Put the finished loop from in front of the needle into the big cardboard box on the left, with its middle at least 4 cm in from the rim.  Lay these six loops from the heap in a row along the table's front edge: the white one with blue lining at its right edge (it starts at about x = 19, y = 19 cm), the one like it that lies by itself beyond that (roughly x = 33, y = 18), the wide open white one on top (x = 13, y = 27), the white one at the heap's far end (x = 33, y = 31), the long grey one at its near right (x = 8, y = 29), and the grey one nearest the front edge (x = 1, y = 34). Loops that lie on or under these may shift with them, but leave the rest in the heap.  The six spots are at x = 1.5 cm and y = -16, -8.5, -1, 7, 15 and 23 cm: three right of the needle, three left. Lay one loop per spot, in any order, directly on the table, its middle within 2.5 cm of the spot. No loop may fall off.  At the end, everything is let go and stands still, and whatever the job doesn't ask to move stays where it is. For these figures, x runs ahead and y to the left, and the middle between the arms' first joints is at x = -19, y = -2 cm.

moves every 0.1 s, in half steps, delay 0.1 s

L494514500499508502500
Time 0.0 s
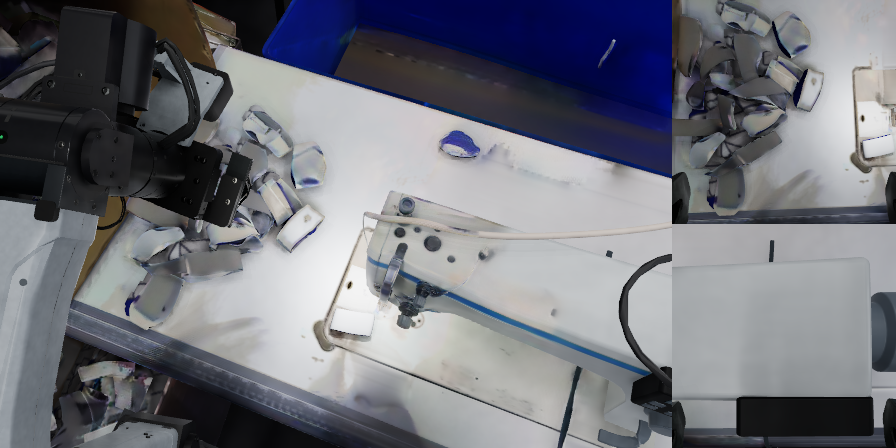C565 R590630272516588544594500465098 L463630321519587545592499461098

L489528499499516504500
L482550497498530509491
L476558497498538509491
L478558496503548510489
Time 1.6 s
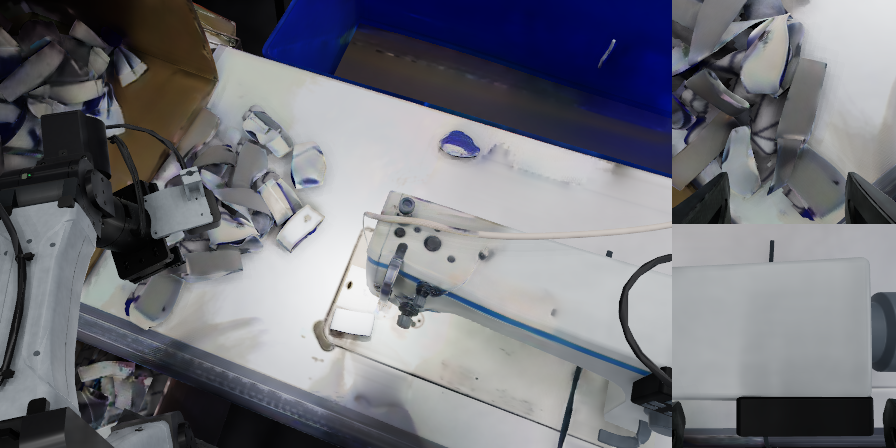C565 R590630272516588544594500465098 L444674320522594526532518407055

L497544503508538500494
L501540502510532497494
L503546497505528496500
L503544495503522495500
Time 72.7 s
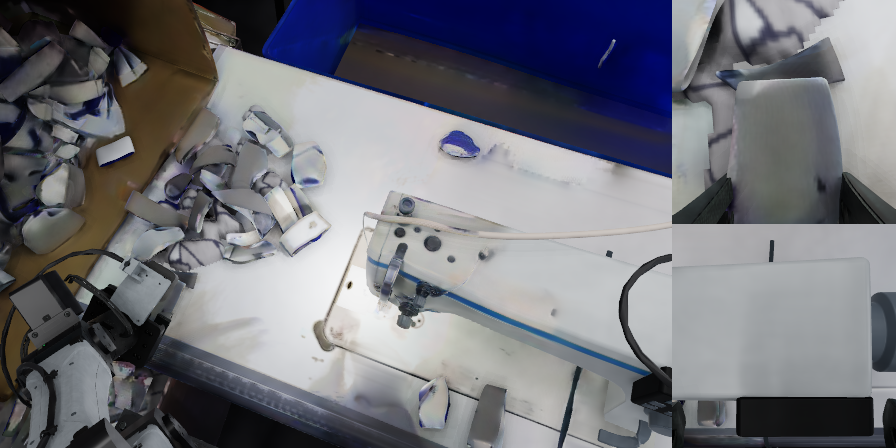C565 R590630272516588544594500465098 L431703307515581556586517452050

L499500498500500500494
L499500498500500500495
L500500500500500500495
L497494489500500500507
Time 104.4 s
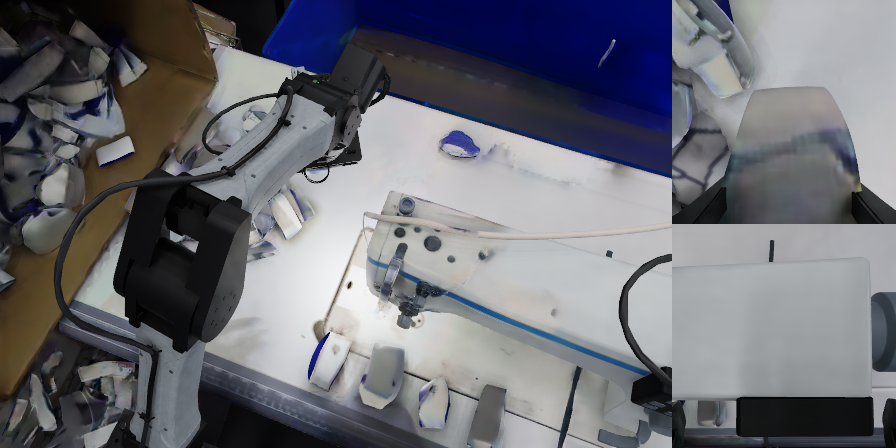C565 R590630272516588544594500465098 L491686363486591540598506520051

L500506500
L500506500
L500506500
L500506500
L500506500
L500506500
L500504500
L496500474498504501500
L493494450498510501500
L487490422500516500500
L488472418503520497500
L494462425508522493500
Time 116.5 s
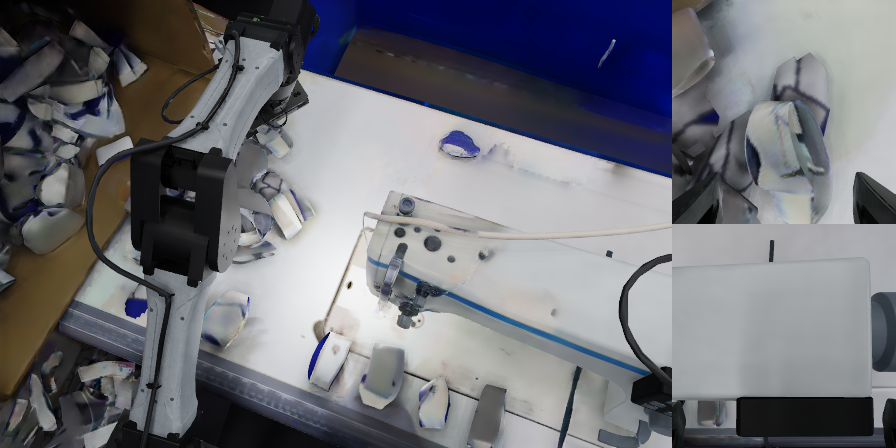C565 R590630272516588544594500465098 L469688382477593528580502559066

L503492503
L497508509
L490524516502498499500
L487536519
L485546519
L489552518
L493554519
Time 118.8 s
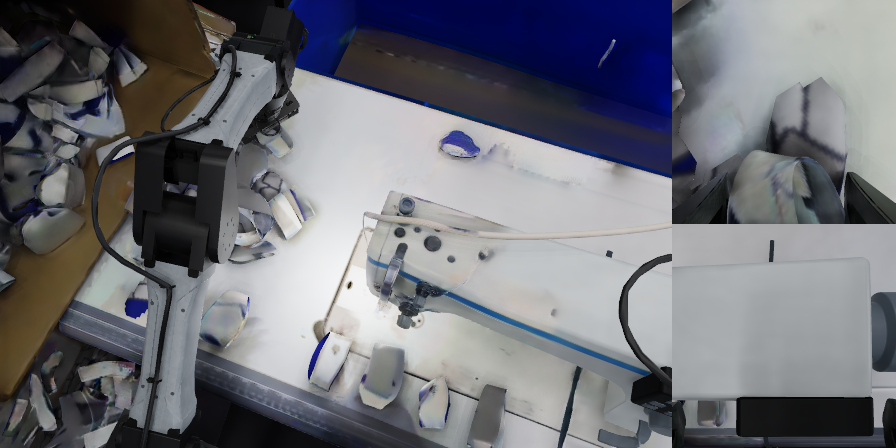C565 R590630272516588544594500465098 L465699387477593529580501560055

L501502496498500501494
L499502496498500501494
L498502494496500501494
L496502495497498503494
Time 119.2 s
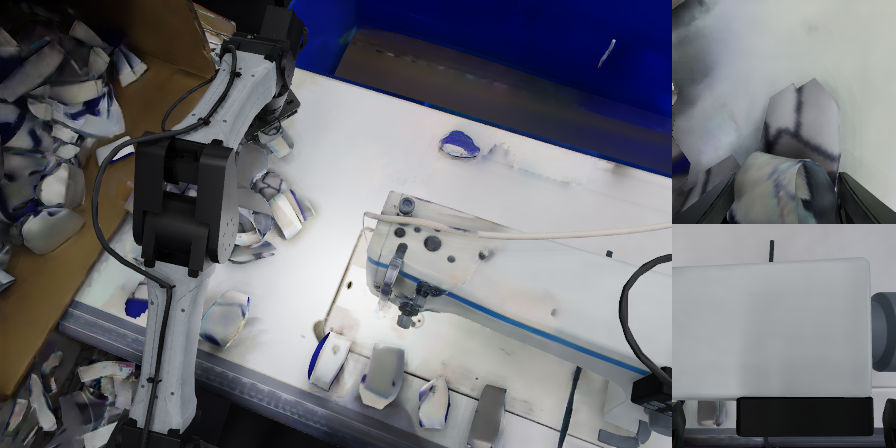C565 R590630272516588544594500465098 L465699387478593530580500560048

L496500495497500503494
L496500495497498503494
L496502495497498503495
L496500495497500503495
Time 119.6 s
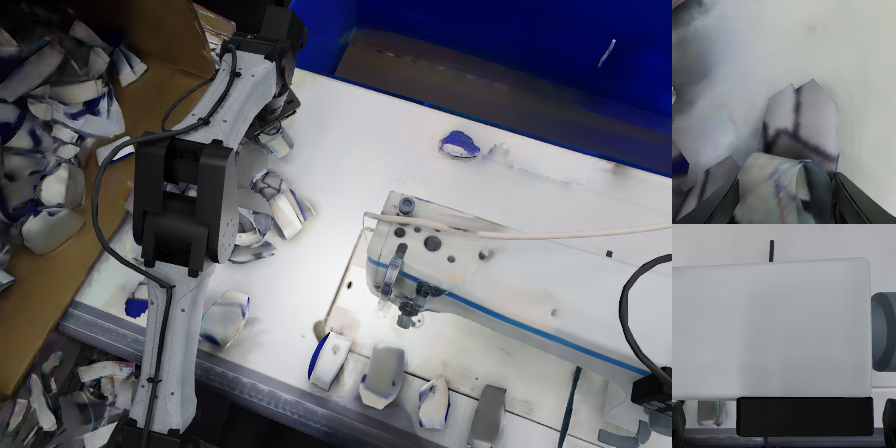C565 R590630272516588544594500465098 L465699387478593530580500560045

L502492499499500502507
L506480505
L511458503503498503500
L518438503508500506500
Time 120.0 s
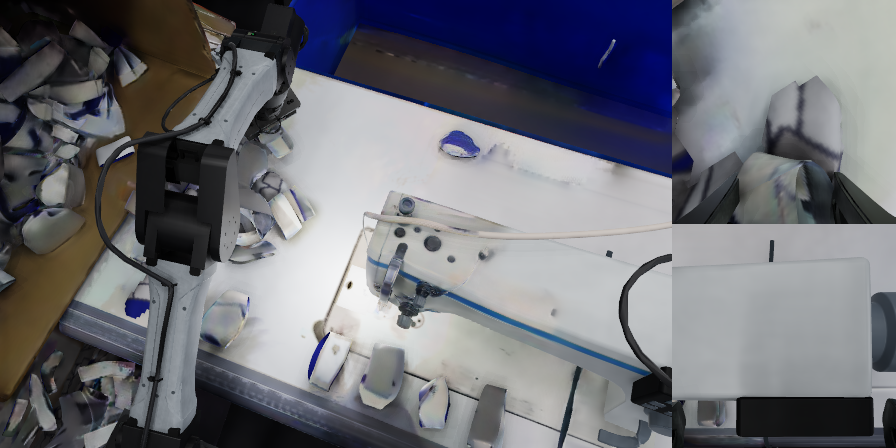C565 R590630272516588544594500465098 L465699387477594527580502560045

L523414499515500508500
L527394500521500508500
L530388501523498508500
L525376507529498506500
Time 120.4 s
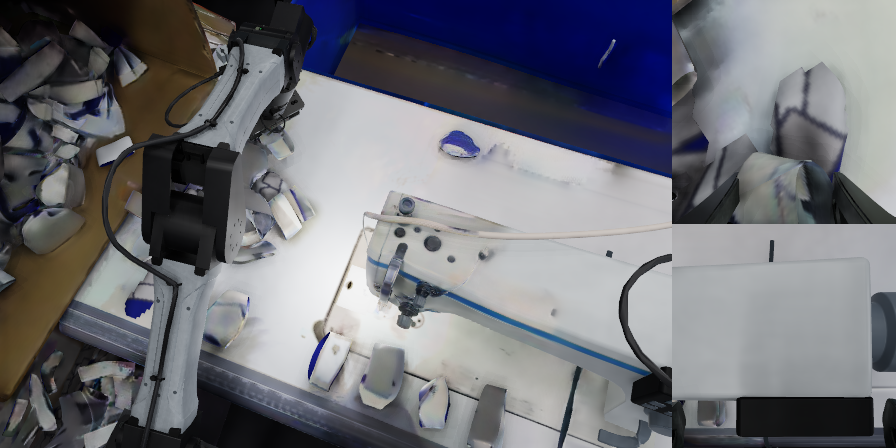C565 R590630272516588544594500465098 L467696384472593524580509559045

L517380514530496501500
L509394516529496500500
L507410517526496496500
L509420516524498497500
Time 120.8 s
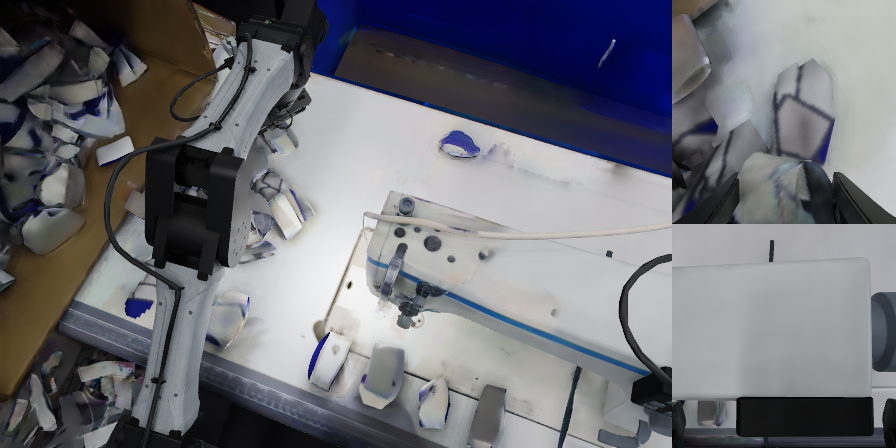C565 R590630272516588544594500465098 L468691383470591527580509559045

L509422516522498496500
L509422516522498496500
L511428515522498496500
L508442512518500497500
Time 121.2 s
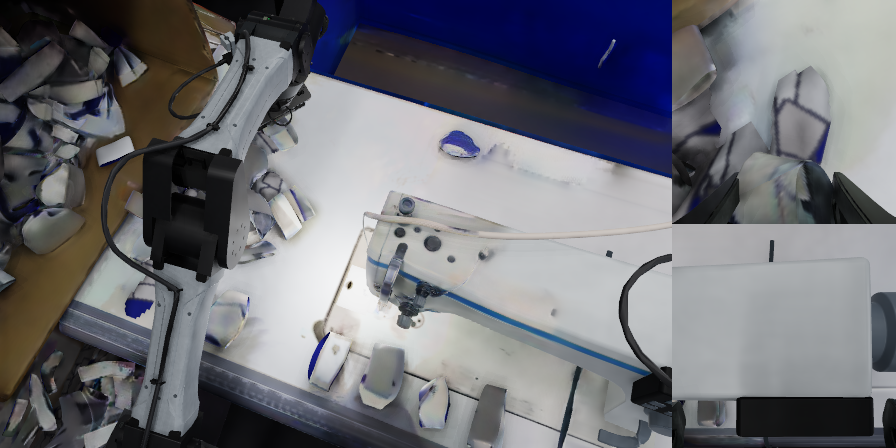C565 R590630272516588544594500465098 L468686384470590531579505560045

L507464510512500498500
L504492507
L502512506
L501516504
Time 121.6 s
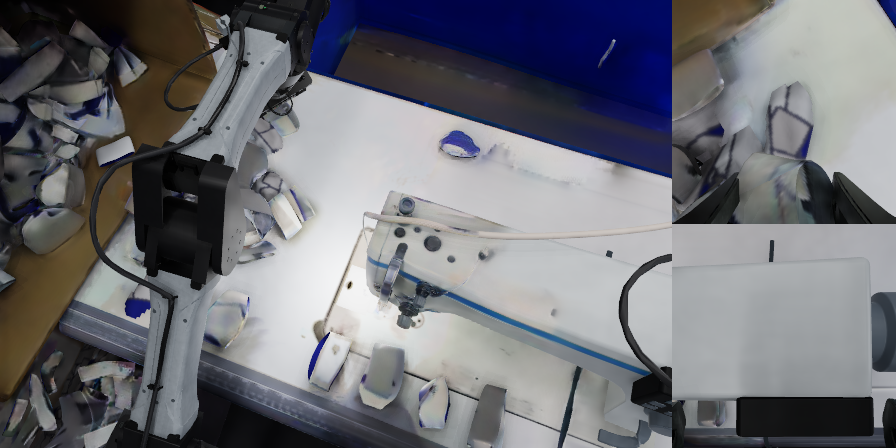C565 R590630272516588544594500465098 L469679385471589536579502561045

L501516504
L501514504
L501514504
L501514504
L501514502
L501514502
L501514502
L500512500
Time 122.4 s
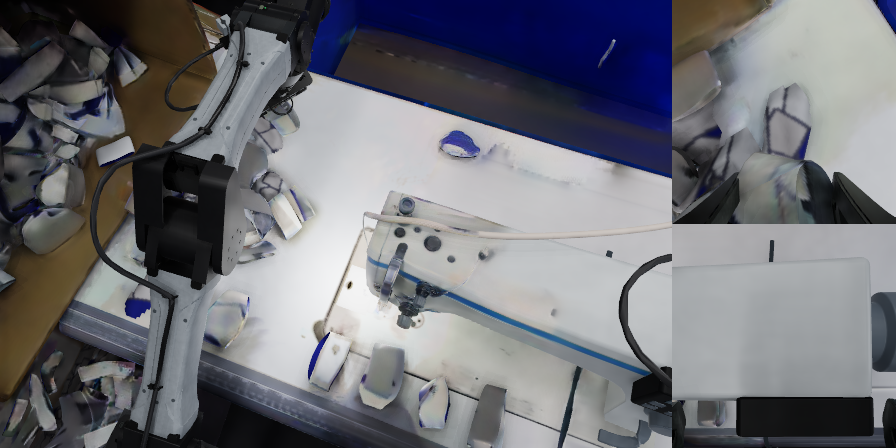C565 R590630272516588544594500465098 L469680385471589536579502561044

L500506500
hold
hold
hold
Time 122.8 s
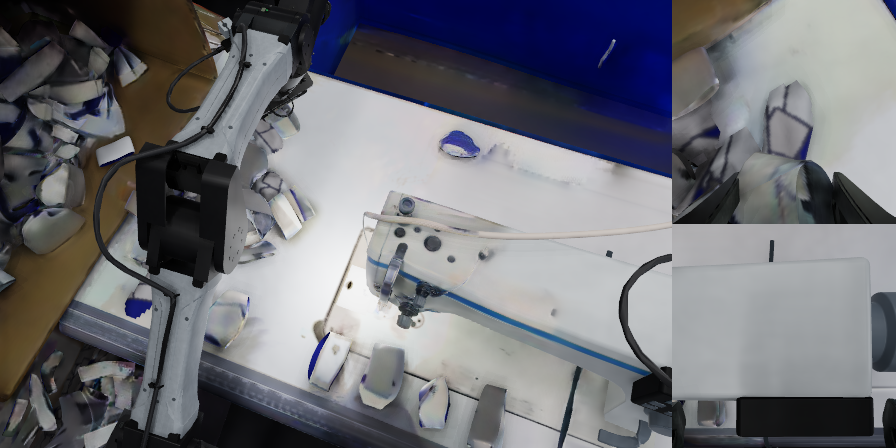C565 R590630272516588544594500465098 L469681385471589535579502561044

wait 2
L501498477498508501500
L504496453496516501500
L506490425494528502500
L513460419499536498500
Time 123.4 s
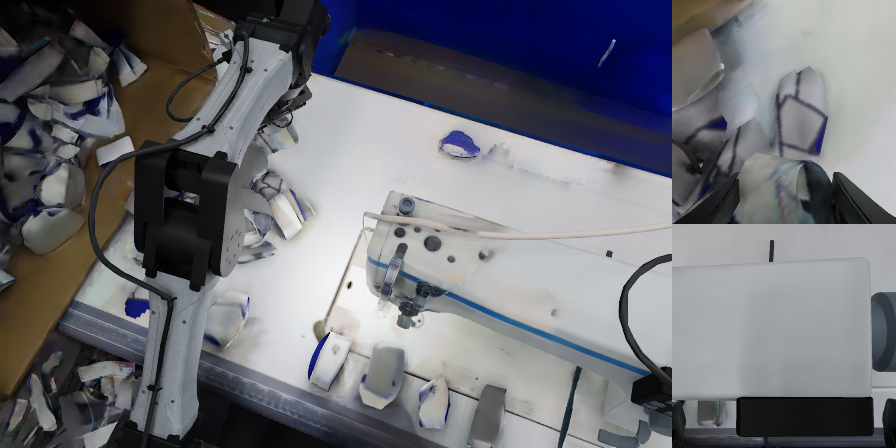C565 R590630272516588544594500465098 L468688378469590530582509557044

L520440433506536494500
L524442434506538494500
L524458426502540493500
L522474420496538495500
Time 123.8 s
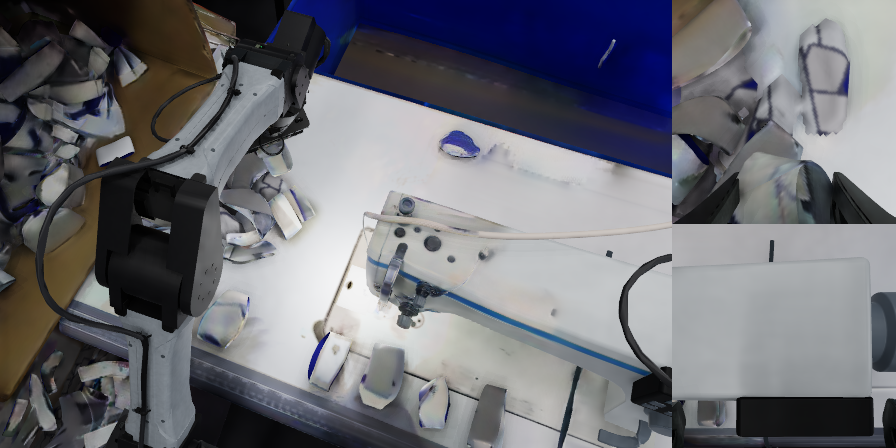C565 R590630272516588544594500465098 L469681368473590535589510545044

L523478416496540495500
L524476415497542497500
L523476416497540497500
L524478413497542497500
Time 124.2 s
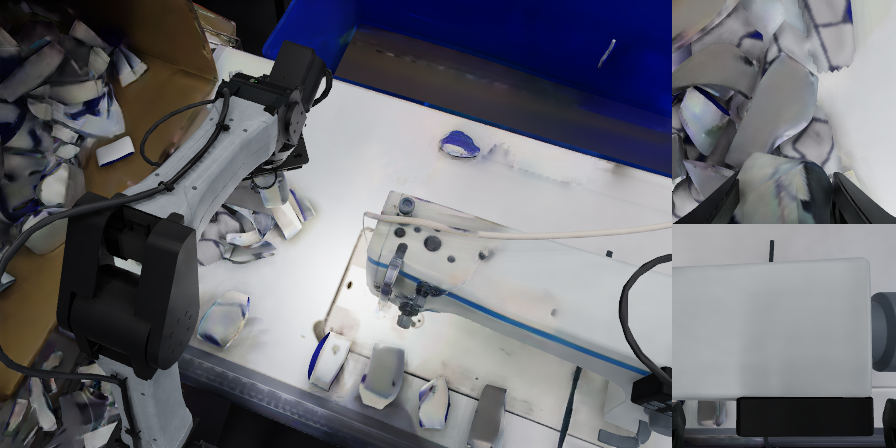C565 R590630272516588544594500465098 L470680355477591535595513528044

L521486412497542497500
L518492415497538497500
L521496416497540497500
L524500413497542497500
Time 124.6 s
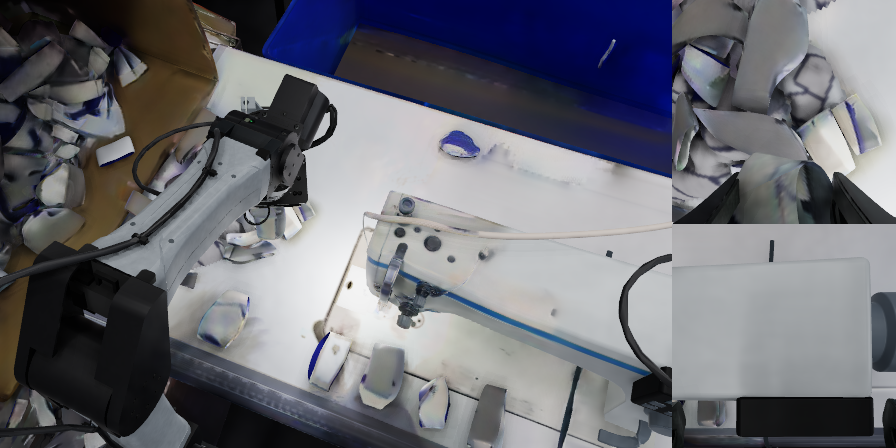C565 R590630272516588544594500465098 L472679342481591537598516511044

L522504420494538495500
L523508418495540497500
L523514416495542497500
L520516423495538497500
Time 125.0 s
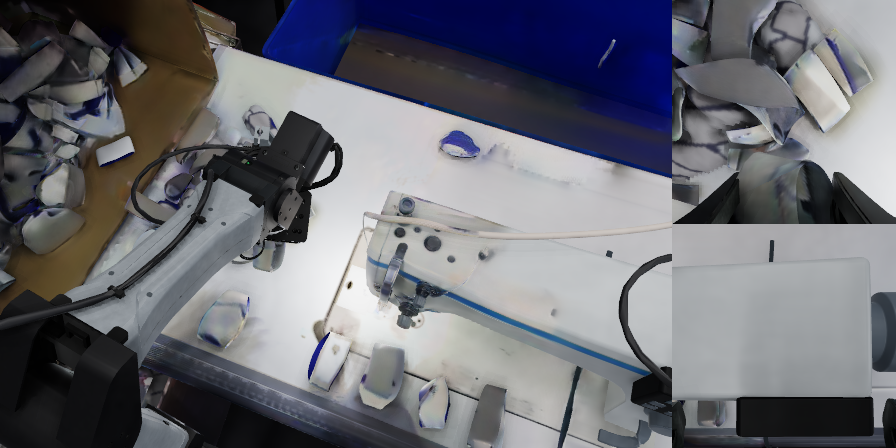C565 R590630272516588544594500465098 L474680331486592538598518493044

L520520421497540497500
L522524422497542497500
L520524427497538497500
L523524424497538497500
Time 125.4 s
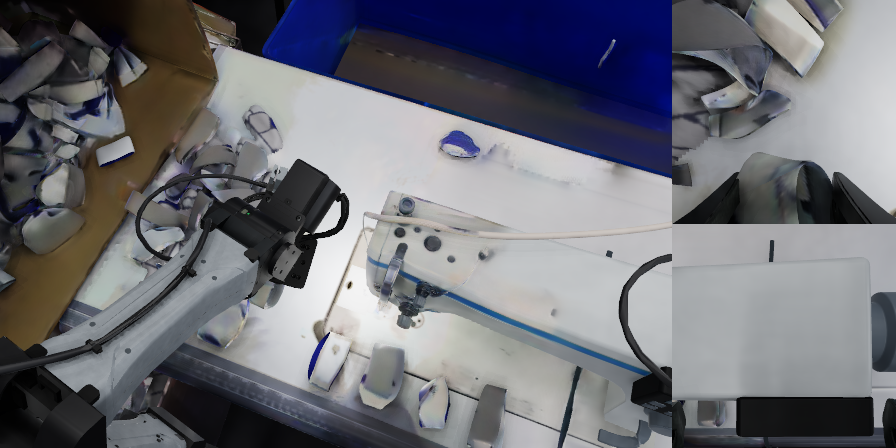C565 R590630272516588544594500465098 L477684317490592538593521472044

L522526422497540497500
L520526427497536497500
L516534430497534497500
L519538438497532497500
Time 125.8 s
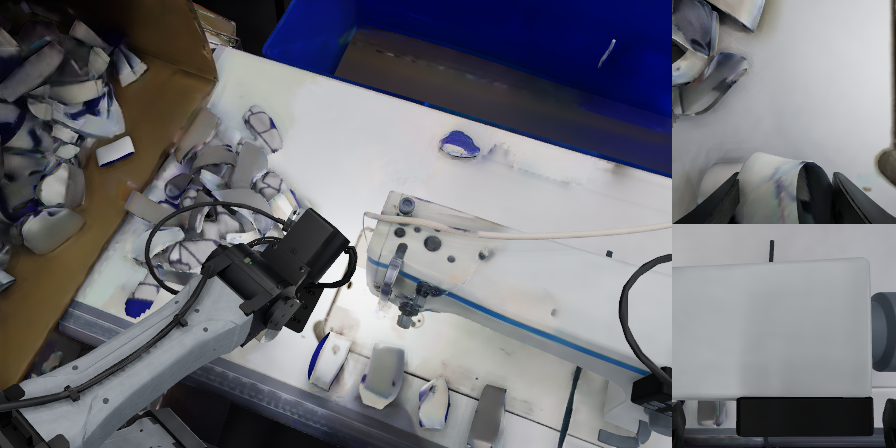C565 R590630272516588544594500465098 L479687308495592539587523456044

L516540441497530497500
L514540462497520497500
L511538482498512494500
L510538493500508494500
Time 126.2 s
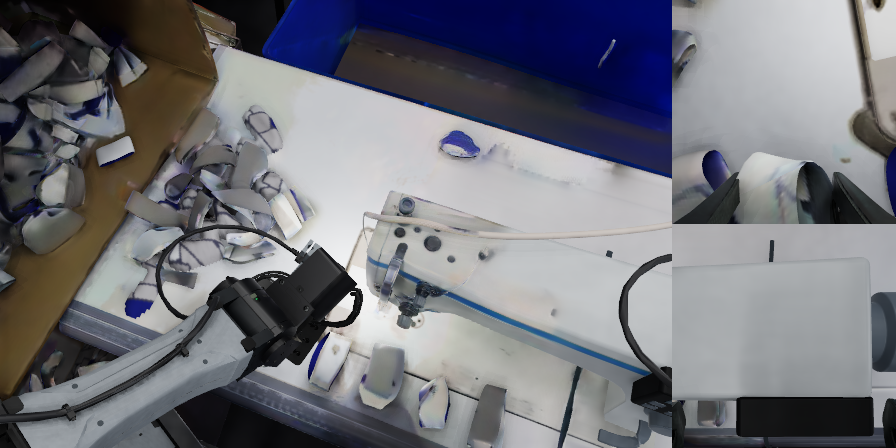C565 R590630272516588544594500465098 L481692302498592538581524447044

L506536492498508494500
L506534492496506495500
L506530492496506495500
L504530493496506495500
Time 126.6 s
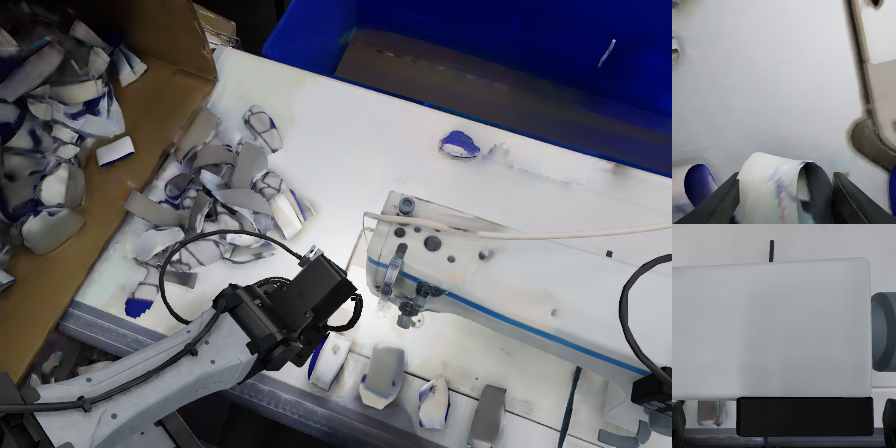C565 R590630272516588544594500465098 L482696302499592539581524446044

L502530491494504495500
L502530491494504495500
L503526491494504495500
L500522487494504495500
